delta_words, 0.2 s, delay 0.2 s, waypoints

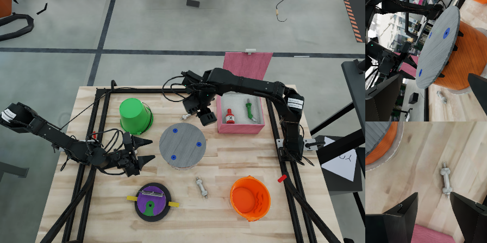R 44 761 419, -26 97 2, -40 -13 91, 37. L -137 732 235, 95 13 30, 1 90 -43, 79. Camera 919, -2 90 44, 100 2 0

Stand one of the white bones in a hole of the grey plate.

R left 10 down 20 away 20 tipaway 1 ccw 2 tipright 3 close 1 L left 2 up 6 away 2 tipnear 5 open 1
